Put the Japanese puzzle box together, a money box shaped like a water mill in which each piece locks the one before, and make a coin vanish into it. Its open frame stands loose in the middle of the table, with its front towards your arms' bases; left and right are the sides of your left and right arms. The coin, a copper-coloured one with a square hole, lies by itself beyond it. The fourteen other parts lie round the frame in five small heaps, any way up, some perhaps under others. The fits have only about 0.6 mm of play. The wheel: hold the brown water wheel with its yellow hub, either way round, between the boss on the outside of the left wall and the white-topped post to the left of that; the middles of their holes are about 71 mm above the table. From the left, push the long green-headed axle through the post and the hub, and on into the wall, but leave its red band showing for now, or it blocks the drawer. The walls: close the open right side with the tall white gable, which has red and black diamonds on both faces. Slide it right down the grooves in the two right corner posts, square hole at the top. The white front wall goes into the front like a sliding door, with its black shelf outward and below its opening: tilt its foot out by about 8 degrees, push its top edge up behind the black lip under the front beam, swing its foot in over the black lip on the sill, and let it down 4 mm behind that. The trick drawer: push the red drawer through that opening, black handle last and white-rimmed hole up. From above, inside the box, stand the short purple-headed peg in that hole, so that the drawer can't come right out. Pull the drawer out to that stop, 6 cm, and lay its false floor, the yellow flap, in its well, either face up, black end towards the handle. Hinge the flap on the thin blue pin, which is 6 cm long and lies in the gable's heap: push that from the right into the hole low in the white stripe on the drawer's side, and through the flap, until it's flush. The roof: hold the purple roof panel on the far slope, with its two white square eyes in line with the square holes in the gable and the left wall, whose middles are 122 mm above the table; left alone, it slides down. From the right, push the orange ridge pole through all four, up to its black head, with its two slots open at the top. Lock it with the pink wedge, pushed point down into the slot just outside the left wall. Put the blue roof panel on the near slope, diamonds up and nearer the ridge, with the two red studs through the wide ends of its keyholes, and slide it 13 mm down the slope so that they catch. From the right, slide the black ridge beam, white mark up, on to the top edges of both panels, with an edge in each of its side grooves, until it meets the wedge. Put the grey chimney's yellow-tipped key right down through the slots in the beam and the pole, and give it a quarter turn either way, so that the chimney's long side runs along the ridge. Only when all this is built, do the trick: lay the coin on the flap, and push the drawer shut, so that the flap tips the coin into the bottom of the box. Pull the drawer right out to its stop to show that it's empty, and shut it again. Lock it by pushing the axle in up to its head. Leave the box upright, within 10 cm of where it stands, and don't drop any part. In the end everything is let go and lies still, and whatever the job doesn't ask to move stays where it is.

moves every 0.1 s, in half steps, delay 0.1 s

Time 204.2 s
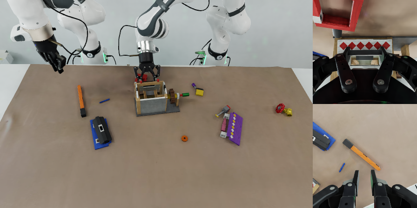C553 R399654408499600500414499551023e389575526 L492702432511566425599500514060e575583501

L498500494
L498500496
L498498498
L498498498
L498498498
L498500498
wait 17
L498500494
L500500488
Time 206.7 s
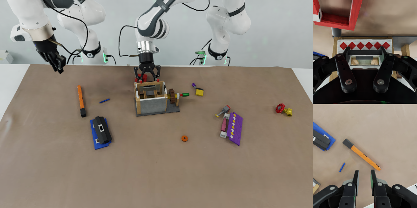C553 R399654408499600500414499551023e389575526 L493702431511566425599500514060e575583501

L500502488
L500502492
L498504496
L498504498
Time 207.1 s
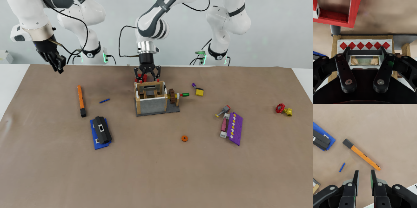C553 R399654408499600500414499551023e389575526 L493702430511566426599500515060e576583500

L498504498
L498504498
L498504498
L498504498
L498504498
L498504498
L498504498
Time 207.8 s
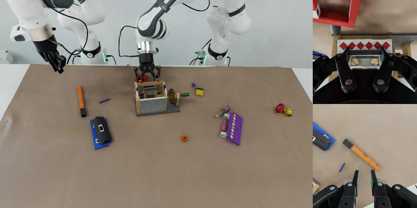C553 R399654408499600500414499551023e389575526 L493702430511566425599500514060e575583500

hold
L500502494
L502502488
L502500490
L502500494
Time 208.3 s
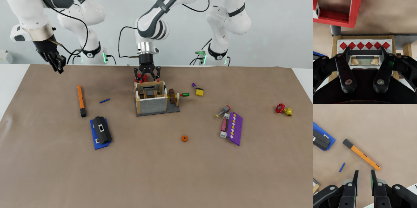C553 R399654408499600500414499551023e389575526 L493702429511566425599500514060e575584500

hold
hold
L500500496
L500500494
L502500490
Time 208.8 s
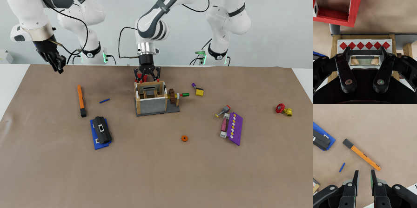C553 R399654408499600500414499551023e389575526 L493702428511566425599500515060e575584499

L502500490
L502500492
L500500496
hold
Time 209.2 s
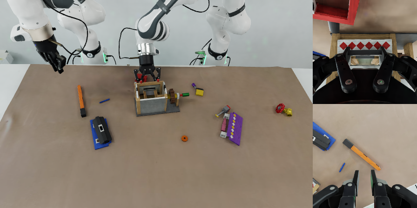C553 R399654408499600500414499551023e389575526 L493702427511566425599501515060e575584499

hold
L500494500
L500490500500500498490
L500484502
L500480504
L500476504
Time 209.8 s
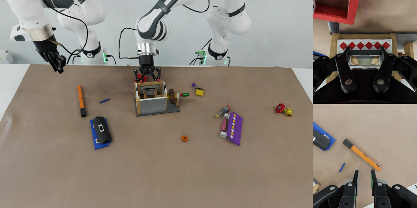C553 R399654408499600500414499551023e389575526 L493702427511566425599500514060e575584499

L500470504
L500466506498498498490
L500460506
L500460506
L500462506
L500462506
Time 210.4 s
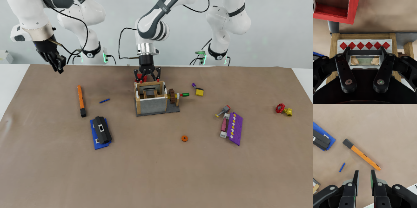C553 R399654408499600500414499551023e389575526 L493702427511566426599499515060e575584499

L500462506
L500468504
L500474502
L500480500494498500490
L500484500
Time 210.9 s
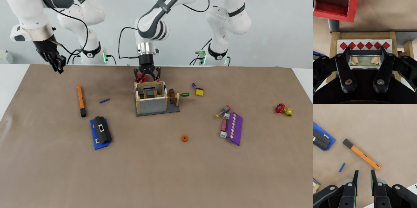C553 R399654408499600500414499551023e389575526 L493701427511566426599499515060e575584499

L500484500
L500484500
L500484500
L500484500
L500486500
L500488500
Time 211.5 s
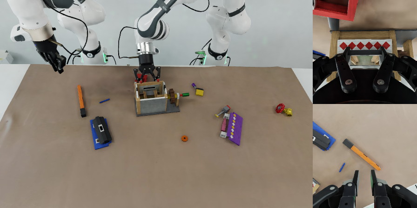C553 R399654408499600500414499551023e389575526 L493700427512565425599499515060e575584500

L500490500
L500490500
L500486502
L500480502
L500474504
L500470506500500502490
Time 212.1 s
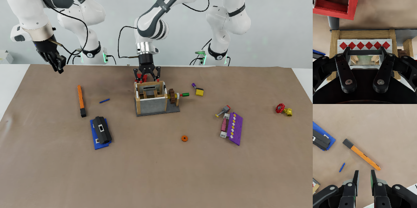C553 R399654408499600500414499551023e389575526 L493699427512565425599499515060e575583500

L500476506
L500478506
L500478506
L500480508
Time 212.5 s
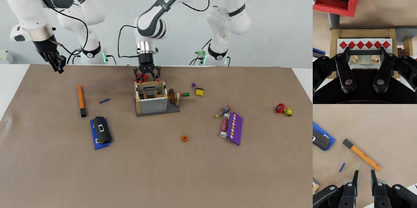C553 R399654408499600500414499551023e389575526 L493699427512564424599499515060e576583500

L500486506
L500494506
L500504504
L502512504500502500490
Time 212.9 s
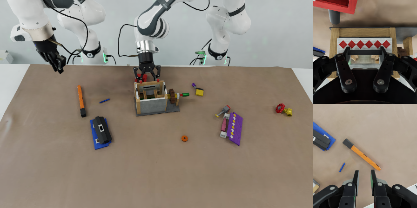C553 R399654408499600500414499551023e389575526 L493698427512564424599500516060e576583501

L502512504
L502512504
L502512504
L502512504
L502512504
L500512504
L500510502
L500510502
L500508500
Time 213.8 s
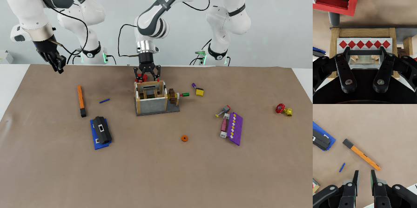C553 R399654408499600500414499551023e389575526 L493698427512564424599500515060e576583501

L500508494494500500490
L502506488486500498490
L502506482480500496490
L502504476474498496490
